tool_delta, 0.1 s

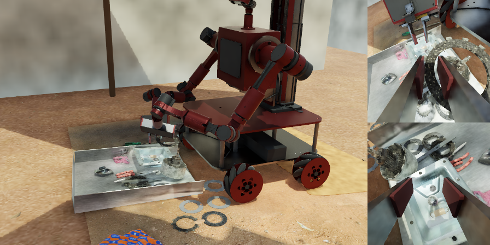R -161 804 1901, -2 79 -62, -98 11 17, 45. L -126 710 1748, -4 66 75, 97 19 -12, 18. Camera 952, 0 34 94, 100 0 0

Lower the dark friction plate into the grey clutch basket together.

R541495484519533508492 L502500501500500500482
